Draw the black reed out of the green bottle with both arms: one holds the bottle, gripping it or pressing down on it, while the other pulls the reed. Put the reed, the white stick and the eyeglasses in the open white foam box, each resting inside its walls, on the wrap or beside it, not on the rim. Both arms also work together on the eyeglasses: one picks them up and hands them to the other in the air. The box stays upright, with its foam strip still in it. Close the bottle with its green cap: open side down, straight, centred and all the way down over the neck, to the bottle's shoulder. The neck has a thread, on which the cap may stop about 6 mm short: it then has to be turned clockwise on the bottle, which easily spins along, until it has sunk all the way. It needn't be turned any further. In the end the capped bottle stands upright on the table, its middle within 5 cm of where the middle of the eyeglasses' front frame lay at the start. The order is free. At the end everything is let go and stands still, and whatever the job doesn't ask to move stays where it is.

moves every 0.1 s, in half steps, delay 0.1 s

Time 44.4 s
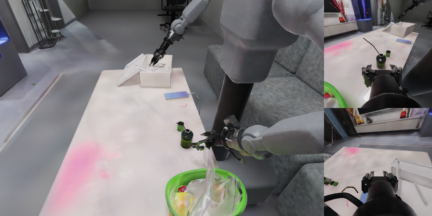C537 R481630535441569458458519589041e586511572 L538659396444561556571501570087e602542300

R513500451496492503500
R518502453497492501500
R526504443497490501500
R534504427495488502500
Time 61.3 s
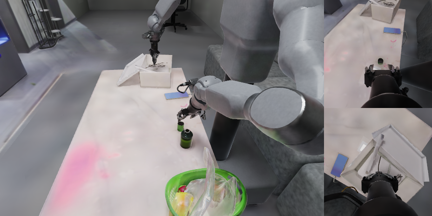C537 R484650577496600498439499579002e537503559 L528655425481588544592501538067e563556310

R494534508 L496524509e454494516
R498534508 L496524505
R498528508 L496520503
R496522507 L496516503
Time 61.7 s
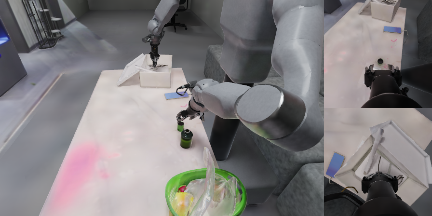C537 R484657579496600498439499579002e534507558 L528659427481588544592501538067e557556312

R497516505 L498514504e465490512
R496514505 L501512503e461486512
R496514503 L498512499
R496514503 L496512498
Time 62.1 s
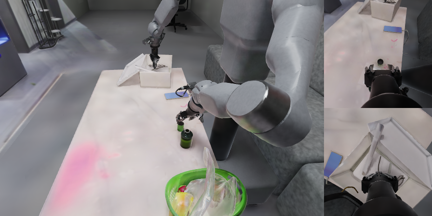C537 R484660580496600499439499579002e532510557 L527661428481588544592501538067e553555314

R496514503 L497512501
R496510503 L500510500e468488511
R497504501e504508502 L500506500e471486510
L498502495
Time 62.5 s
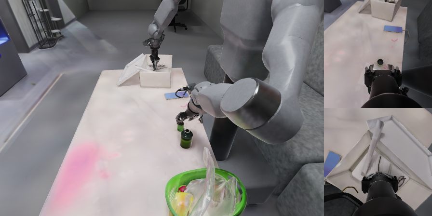C537 R483662580496600499439499579002e531512556 L527662429481588544592501539067e550554316

L498502495
hold
hold
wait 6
R498500499501500498523 L500506504
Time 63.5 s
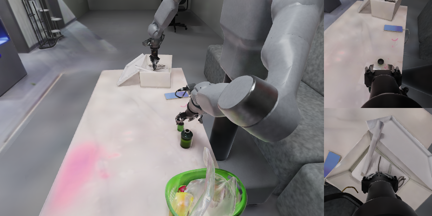C537 R483662580496600499439498579002e531513557 L527663428481588544592501538067e548553316

R498500499501500498523 L498514508
R497488496500500500517 L497528514498502499490e470510525
R500478496 L495538520498502499490e463514535
R501454494 L492540521497500501490
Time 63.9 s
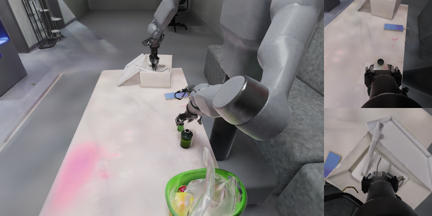C537 R483661580496600499439498579024e532511557 L526667430481588543592501538062e546555319

R501436489 L493542519499500502495
R498456490 L500526513
R497460483497498501500 L499516506e476498517
R503446484496496500500 L500514509e472494520
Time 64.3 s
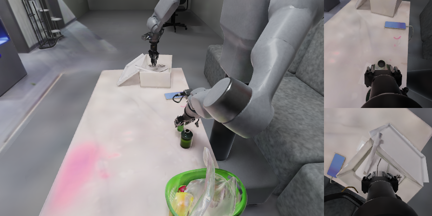C537 R482651579496600499439498579024e537504560 L525673433481588543592502538055e542558324

R495448473489492504506e549480522 L497508505498502499460
R496462467486488506506e545492522 L499504502498500499460
R497476461481486506508 L499500502500500500460
R493480459481484506505 L501500503500500500467
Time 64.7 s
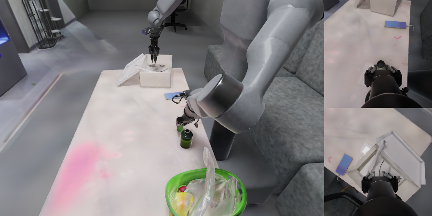C537 R482642573493599490433503574030e545501563 L525674434481588542592502538034e539557326

R497482465481484506506 L499482502500500500467e480480504
R497480465480484508500 L497466501500500500467e479470498
R496484471483486507506 L495442506
R497486474487488505500 L496430505503500499490
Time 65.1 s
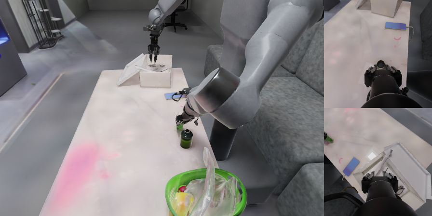C537 R481638565490596475424509565037e549501565 L524670433481589542592502538034e536554326

R497488479489490504500 L493430505
R497486474487488505500e509512504 L487430509509498495490e489450481
R498486472484486505500 L485426513514496489490e493442479
R496490480488490505500 L481444506512496495490
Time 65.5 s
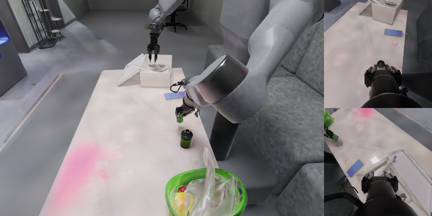C537 R481636558490593465418512556040e550502565 L523657434484587546592496540034e536546321

R497488479487490505507 L480450513519492489490
R496484467481486506507 L481446520526490479490
R496482467481484506508 L463440517528488480490e514466476
R494482466483484507505 L459442515528486480490e517474479
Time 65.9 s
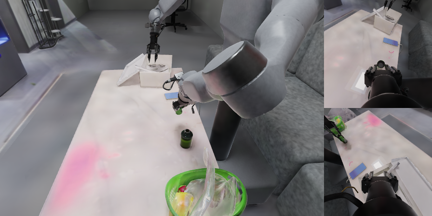C537 R480633552490587452412515546047e549504565 L520646438491581558588479543034e538539316

R493482465483484507506 L462442515528486480490
R496482462481482506500 L463442515528486480490
R495482464481482506506 L463442515528486480490
R494484466481484506505 L463444515528486480490
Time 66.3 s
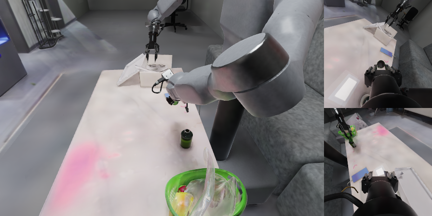C537 R480628544492579439406515532053e546506564 L514634442497568573578456544034e542536313

R495482464481486506500 L466446515528486480490
R499482462483486507500e496522500 L468448515528486478490
R504476451483490507500e516516508 L471456515528488478490
R507470441480496508500 L471462513528488478490
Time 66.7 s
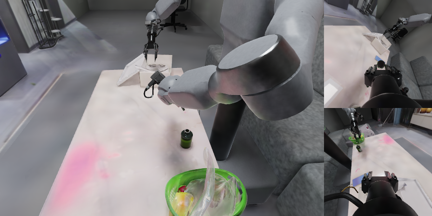C537 R479624535495570429403513520057e544509564 L508622445500551586565435539034e544536311

R515468434481498506500 L475472510526486479490e515530501
R514464431481500506500 L478478509525488481490e514534503
R509472451487500505500 L488486507518492486490
R510474452487498505500 L484488505516492486490
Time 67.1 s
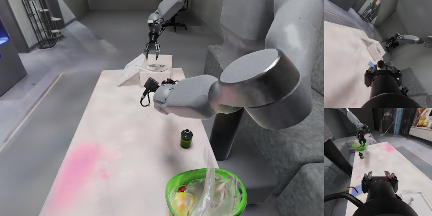C537 R481618523493560420402511518057e550510566 L504616447498535594552420530034e546541312

R509468442484500505500e536514513 L485478513522490482490
R508476453487500505500e532514511 L487488509517492488490
R512476453487500505500 L488488507518492486490
R513470442484500505500 L482478509522490482490
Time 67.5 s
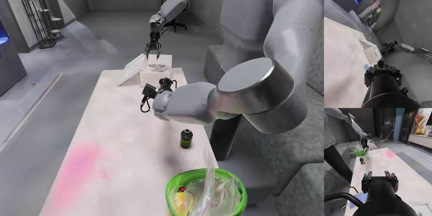C537 R483613514490552415402509517057e555512568 L501612449496522597541412522034e547545313

R512476453487500503500 L488488507518492486490
R509474451488500505500 L488486510518492486490
R509466442486500506500 L483480512522490482490
R512474453487498503500 L488486510518494486490
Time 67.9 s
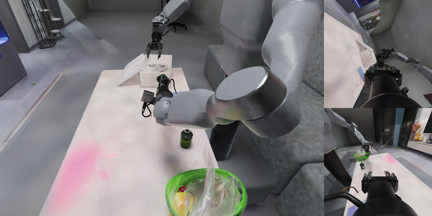C537 R485608506488545411402507517057e559512569 L499609450491510599531406512034e547549314

R510472452487500505500 L489488508518494486490
R510468443484500505500e518510504 L484478510522490482490
R513476451487500505500 L489486508516492486490
R510476452487500505500 L491486509518494486490e512532512
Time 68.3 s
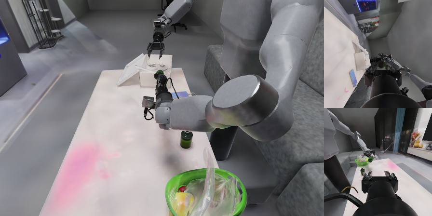C537 R487602494487534407401505516057e562513570 L495605452485495599519402498034e547555317

R517472444485500504500 L484478510524492483490e514538518
R514476453487500503500 L488486510519492485490
R514476453487500503500 L489486508519492485490
R509474449487500505500 L487480509521492484490
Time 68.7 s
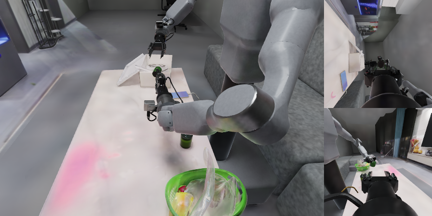C537 R489596484485525404401503516057e563514570 L492601453478484596509401485034e549560320

R512478453489498504500 L490486511518494486490
R509488460493498501500 L491488509514494489490
R505494462496500500500 L490488506514494489490
R506498465496500500500 L495488506512496490490
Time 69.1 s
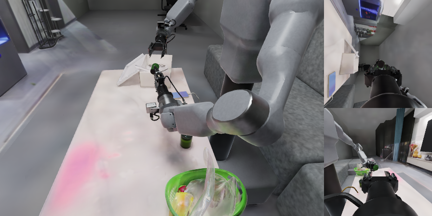C537 R490593476484518403401501516057e562514570 L490598455471474592500404473034e550565322

R507498472 L496490505508496493490
R506500478497498501500e498512499 L496490505507498495490
R503500486e502514501 L499492506506500496490
R499502488 L500494504506498496490
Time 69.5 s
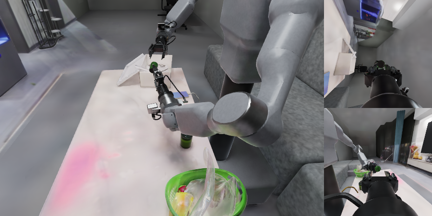C537 R490592471485516402401501515057e560515570 L489597455468471590496405468034e551567324

R500504487 L496494503506498496490
R502504483 L497494505506498496490
R502502483 L496492505506498496490
R501502489 L499496502
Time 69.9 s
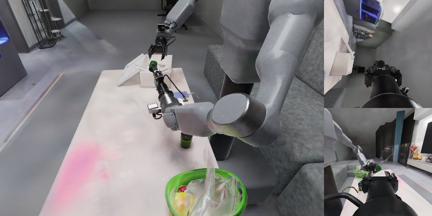C537 R490592468484516403401501516057e560516569 L488596456466468588495407464034e551568325

R501502494
R502502496
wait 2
R499502493
R499502488
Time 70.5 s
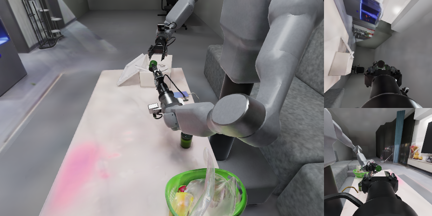C537 R490593467485516402401501516057e559516569 L488595456465468588494407463034e551568325

R498502477
R497504470
R498504463
R497504465
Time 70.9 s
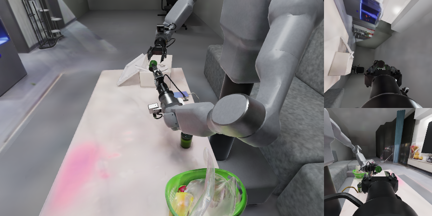C537 R489593462484516403401501516057e556517568 L488595456465467588494407463034e551568325

R497504470
R499502484e500514500
R500502487e506516501
R497500487
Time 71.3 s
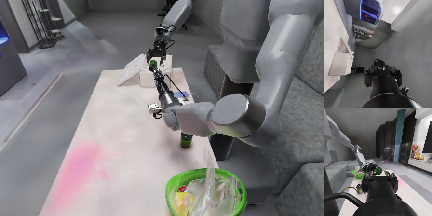C537 R488594457485516402401501515057e553518567 L488595456465467588494407463034e551568325

R498502486
R499500484
R501502489
R501500489
